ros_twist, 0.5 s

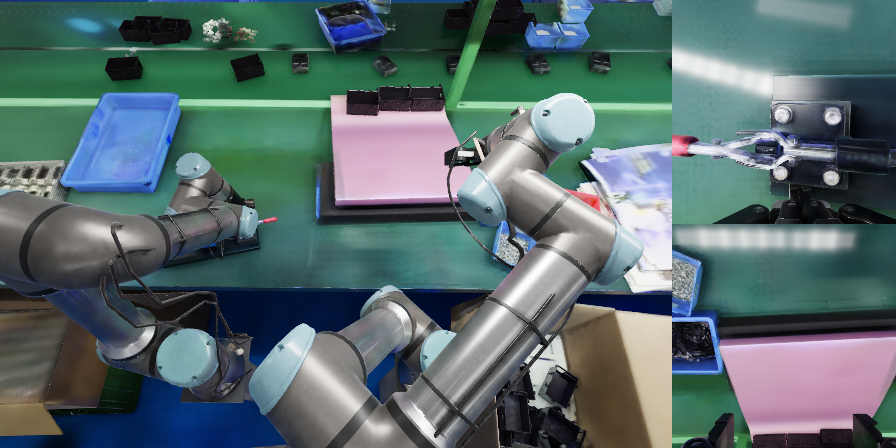R 375 -333 424, 48 3 -88, -1 100 3, 87. L 450 256 41, 7 -21 -97, -25 94 -22, 0. Camera -122 -46 1039, 49 1 -87, 1 -100 0

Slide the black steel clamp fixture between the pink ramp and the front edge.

right_twist: {linear: {x: 0.000, y: 0.000, z: 0.000}, angular: {x: 0.00, y: 0.00, z: 0.00}}
right_gripper: {position: 0.087}
left_twist: {linear: {x: -0.001, y: -0.004, z: 0.009}, angular: {x: 0.00, y: -0.03, z: 0.00}}
left_gripper: {position: 0.000}
